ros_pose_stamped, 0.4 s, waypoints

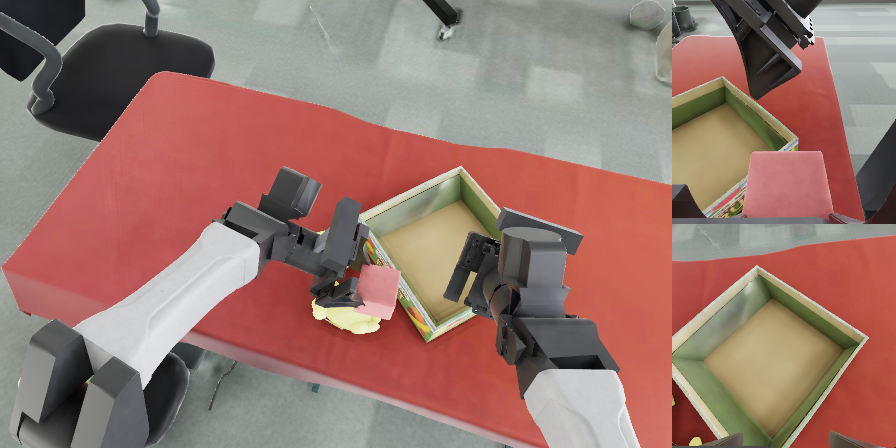R 447 -143 160, 71 3 -71, -5 -99 -9, 74. L 410 28 137, 5 -89 -44, -100 -5 -1, 49. Camera 151 2 770, 49 14 -86, 28 -96 0
right_pose: {position: {x: 0.4468, y: -0.1429, z: 0.1599}, orientation: {x: -0.923, y: 0.040, z: -0.381, w: 0.032}}
right_gripper: {position: 0.0740}
left_pose: {position: {x: 0.4102, y: 0.0276, z: 0.1373}, orientation: {x: 0.614, y: -0.587, z: 0.385, w: 0.360}}
left_gripper: {position: 0.0492}

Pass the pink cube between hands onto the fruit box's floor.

right_pose: {position: {x: 0.4392, y: -0.1138, z: 0.1870}, orientation: {x: -0.892, y: -0.155, z: -0.413, w: 0.093}}
left_pose: {position: {x: 0.4011, y: 0.0232, z: 0.1420}, orientation: {x: 0.600, y: -0.596, z: 0.380, w: 0.375}}
left_gripper: {position: 0.0072}
